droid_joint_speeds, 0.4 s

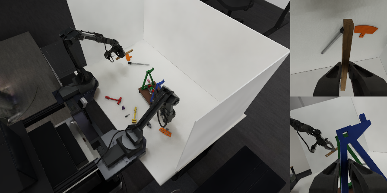R joints -1 47 39 109 109 -156, 335 -99 164, 28 89 35, 93 -15 -34, 11. L joints 9 -6 44 -13 21 -147, 369 341 162, 51 2 -86, 20 97 14, 9. Camera -222 -696 1231, 36 46 -81, 79 -61 0

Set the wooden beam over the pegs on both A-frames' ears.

[0.00, 0.00, 0.00, 0.00, 0.00, 0.00, 1.00, -0.58, -0.26, 0.15, -0.22, -0.44, 0.74, 1.00]
